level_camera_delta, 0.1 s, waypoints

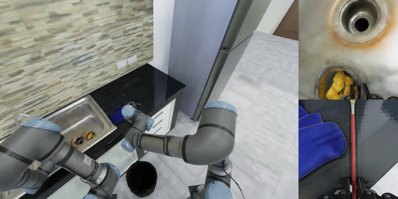R -143 851 573, -2 91 42, 100 0 5, 16. L -719 1028 389, -12 95 30, 85 25 -46, 16. Camera 872, -2 73 68, 100 3 0

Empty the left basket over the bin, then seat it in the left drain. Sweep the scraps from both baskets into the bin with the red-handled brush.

R500508503500500500499 L497505502500501500499
